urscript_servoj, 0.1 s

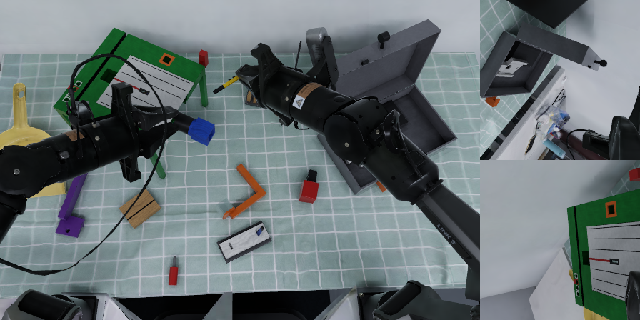R joints 35 80 -71 13 22 69, 356 -28 329, 66 59 -46, -28 -38 -88, 2. L joints -18 62 -54 -53 39 -56, 273 92 327, 55 -70 -45, 60 -4 80, 20. Camera 0 2 847, 37 -3 -93, -1 -100 3
servoj([0.6032, 1.3974, -1.2311, 0.2339, 0.3856, 1.2055]) # right
rq_move(250) # right
servoj([-0.3217, 1.0758, -0.9370, -0.9204, 0.6797, -0.9765]) # left
rq_move(205) # left

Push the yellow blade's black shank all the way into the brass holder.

servoj([0.6390, 1.5497, -1.3803, -0.3040, 0.2458, 1.3832]) # right
rq_move(255) # right
servoj([-0.1241, 1.1910, -1.0269, -0.8498, 0.7685, -0.8221]) # left
rq_move(204) # left
